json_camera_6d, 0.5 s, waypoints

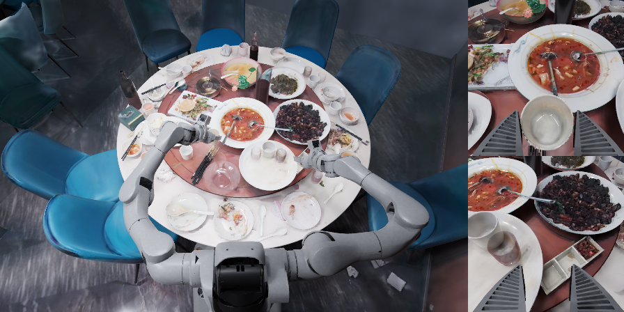R 344 6 1419, -11 -8 99, 98 -17 9, 69. L -110 -111 1465, 27 -5 96, 90 36 -23, 79. Camera 1430, 0 -54 -84
{"right": {"position": [0.344, 0.006, 1.419], "rotation": [-0.161, -0.982, -0.100, 0.981, -0.171, 0.095], "gripper": 0.069}, "left": {"position": [-0.110, -0.111, 1.465], "rotation": [0.334, -0.931, -0.145, 0.903, 0.360, -0.234], "gripper": 0.079}}

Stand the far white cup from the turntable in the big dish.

{"right": {"position": [0.438, 0.084, 1.466], "rotation": [0.059, -0.994, -0.094, 0.997, 0.063, -0.041], "gripper": 0.074}, "left": {"position": [0.003, -0.089, 1.369], "rotation": [0.345, -0.928, -0.142, 0.897, 0.370, -0.240], "gripper": 0.073}}
